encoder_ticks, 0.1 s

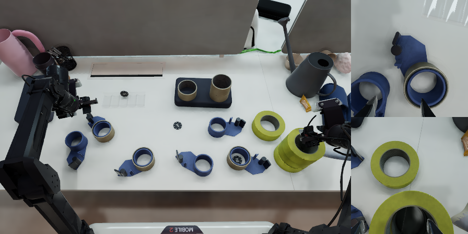R joints -34 77 76 -58 -27 -39, 314 -422 219, 60 12 -79, 20 -98 0, 60. L joints 9 108 105 -66 0 -3, 433 371 160, 29 5 -95, 20 -98 1, 43. Camera -8 -1 849, 51 2 -86, 0 -100 -2
1658,2923,2916,1383,1741,1609,60,2147,3282,3242,1292,2048,2016,43

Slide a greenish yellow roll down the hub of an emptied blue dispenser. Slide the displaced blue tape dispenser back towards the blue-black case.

1492,2955,2988,1213,1664,1395,55,2148,3283,3248,1285,2044,2016,44
